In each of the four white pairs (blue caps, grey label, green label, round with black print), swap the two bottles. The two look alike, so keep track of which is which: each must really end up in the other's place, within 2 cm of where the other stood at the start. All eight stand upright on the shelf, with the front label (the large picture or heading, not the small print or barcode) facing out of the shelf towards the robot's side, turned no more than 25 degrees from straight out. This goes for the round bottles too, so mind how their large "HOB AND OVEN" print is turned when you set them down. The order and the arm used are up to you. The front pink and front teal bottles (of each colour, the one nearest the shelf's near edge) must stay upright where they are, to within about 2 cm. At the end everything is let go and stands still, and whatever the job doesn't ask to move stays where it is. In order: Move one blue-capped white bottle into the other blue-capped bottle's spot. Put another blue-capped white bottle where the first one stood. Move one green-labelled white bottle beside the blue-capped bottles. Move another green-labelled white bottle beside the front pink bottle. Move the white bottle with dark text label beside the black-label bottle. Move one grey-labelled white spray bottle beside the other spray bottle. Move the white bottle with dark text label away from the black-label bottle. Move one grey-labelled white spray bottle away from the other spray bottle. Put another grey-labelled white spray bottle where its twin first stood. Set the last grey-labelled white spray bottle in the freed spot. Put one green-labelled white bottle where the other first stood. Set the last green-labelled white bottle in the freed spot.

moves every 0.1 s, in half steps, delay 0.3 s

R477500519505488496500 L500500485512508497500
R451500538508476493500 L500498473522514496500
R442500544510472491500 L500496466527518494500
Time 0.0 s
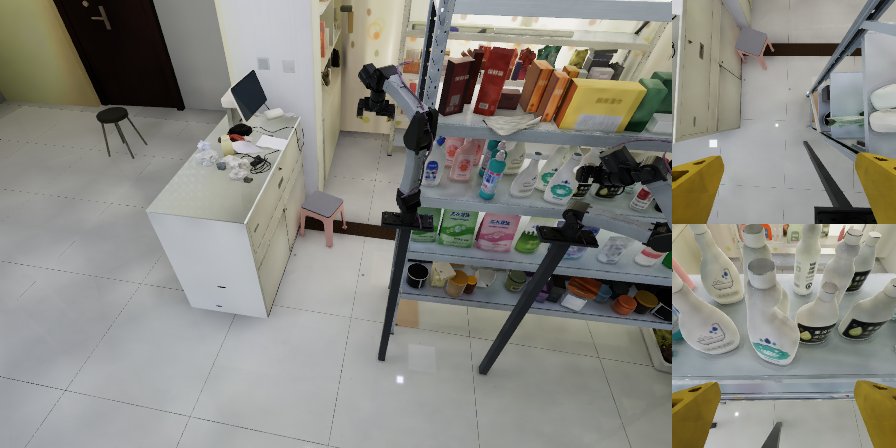C544 R743705529511556582599498487094 L541684596504588546599503487094

R433498547514470490500 L503492455540522494500
R431496548516472489500 L507498446548526492500
R437496542516478489500 L508504450544524493500
R428492540518476490500 L512504455546522493500
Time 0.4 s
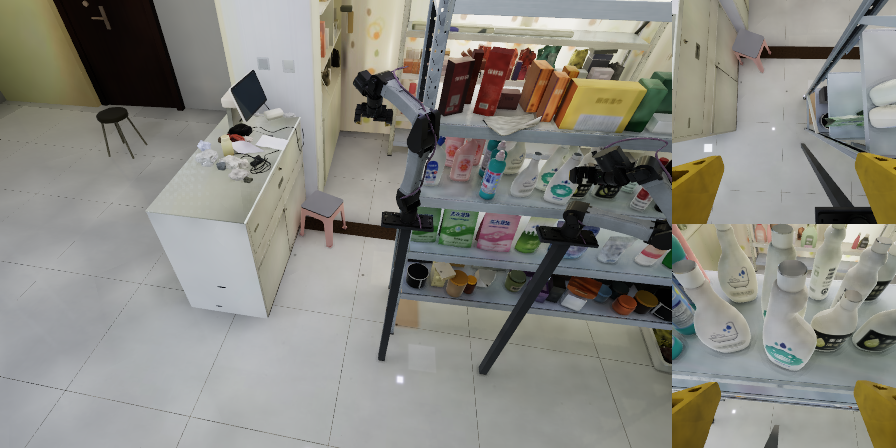C544 R736707534501554584600495502094 L538687590508585552599500485094

R422490540522476489500 L515504460550522492500
R425490537522480489500 L518506461549518490500
R426492532524488491500 L516502464546512493500
R430490531525498495500 L524498468543510496500
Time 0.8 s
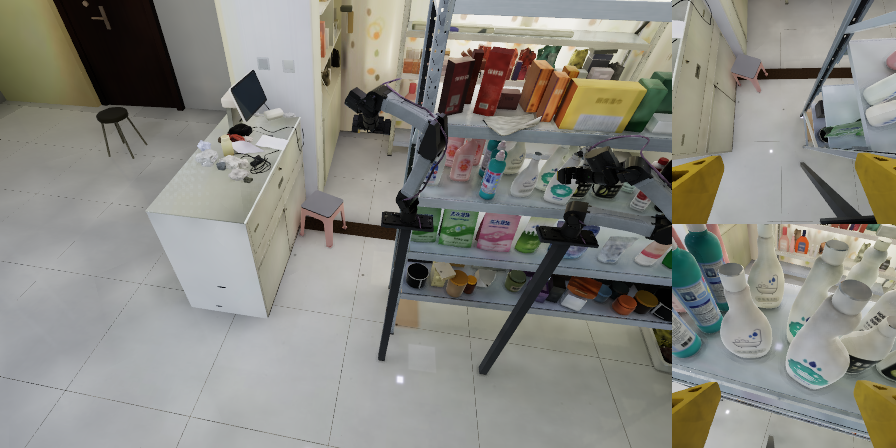C544 R724708539490550586598488518094 L537692579515574566598497482094

R419490530527494494500 L523498466541506496500
R414492526526494496500 L512504463534500496500
R413490524528496496500 L501512462529494498500
R424486518525496499500 L497512470522492498500
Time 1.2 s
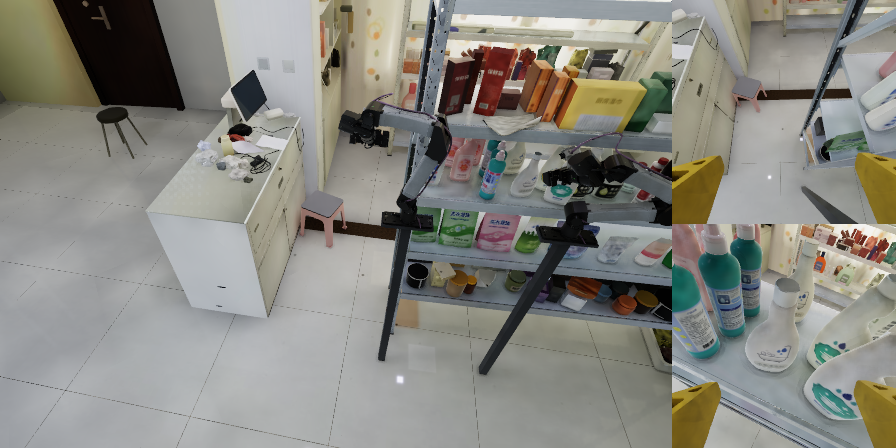C544 R711710543484544588593478528094 L535696571516562577598498482094

R419486516525496499500 L504502484516496497500
R419486516525498499500 L512492499514502498500
R437484512523500499500 L516486506513504496500
R433486512523502499500 L516488506510502493500
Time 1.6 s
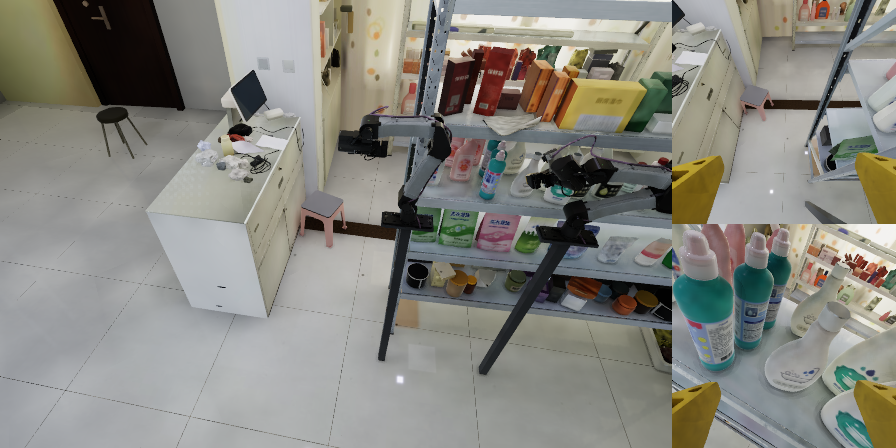C544 R698711546482537591590470531094 L532700564510556582599500487094

R428482511524502503500 L516488506510500491500
R445482510520502504500 L516488506509500489500
R440476509518502505500 L514490504508500491500
R436464511519504509500 L509492502507500494500
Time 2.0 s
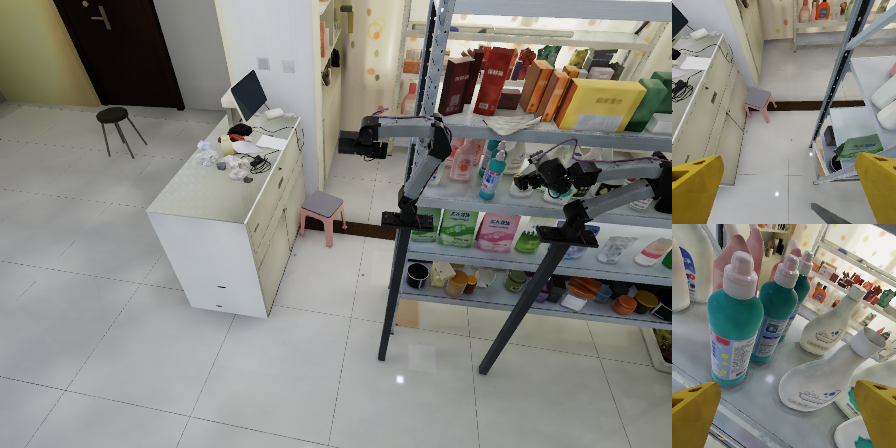C544 R687711547481530593588463530094 L533699565511555583599502486094

R442460509518504511500 L504496501
R429462508517504509500
R422460511518502511500
R438456508517504514500
